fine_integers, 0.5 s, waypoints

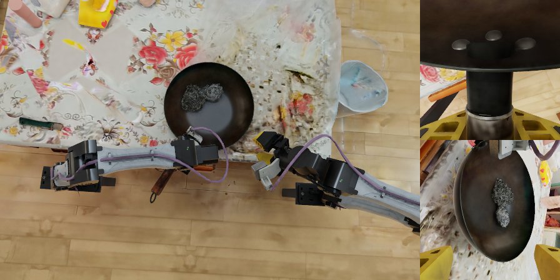R 128 -170 211, 38 71 -60, 58 33 75, 67. L 97 84 77, 10 18 -98, -48 -85 -21, 26. Camera -3 1 1036, 17 -3 -98, 6 -100 4
12785,-16975,21086,11413,25080,13796,6684,9667,8424,7659,-28445,7495,-826,2603

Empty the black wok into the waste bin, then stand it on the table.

9530,-15244,21436,8328,25287,15198,6604,9189,6876,7790,-28943,7766,-928,0
